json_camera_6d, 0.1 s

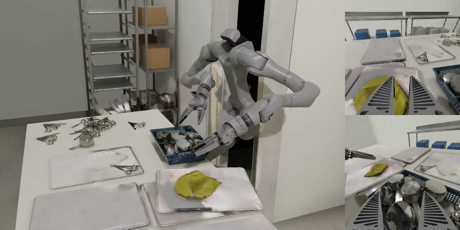R 92 39 1828, -36 74 -56, -86 -3 51, 104. L 111 157 1492, -84 53 11, -10 -35 93, 39. Camera 830, 0 -94 -34
{"right": {"position": [0.092, 0.039, 1.828], "rotation": [-0.360, -0.670, -0.649, -0.859, -0.033, 0.511], "gripper": 0.104}, "left": {"position": [0.111, 0.157, 1.492], "rotation": [-0.529, -0.773, -0.349, -0.101, -0.351, 0.931], "gripper": 0.039}}

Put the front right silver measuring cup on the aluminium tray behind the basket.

{"right": {"position": [0.115, 0.044, 1.842], "rotation": [-0.391, -0.663, -0.638, -0.845, -0.017, 0.535], "gripper": 0.106}, "left": {"position": [0.106, 0.153, 1.493], "rotation": [-0.534, -0.780, -0.326, -0.067, -0.345, 0.936], "gripper": 0.041}}
